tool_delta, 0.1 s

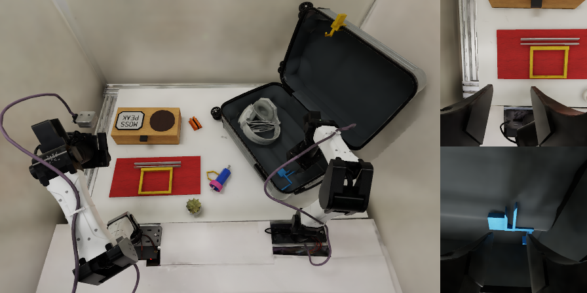R 310 861 429, 5 100 3, 58 -1 -81, 45. L -371 671 364, -4 74 67, 100 1 5, 51. Camera 950, 1 86 52, 100 -2 0

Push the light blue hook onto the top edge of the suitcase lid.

R502497503500504500501 L500500500500500500501
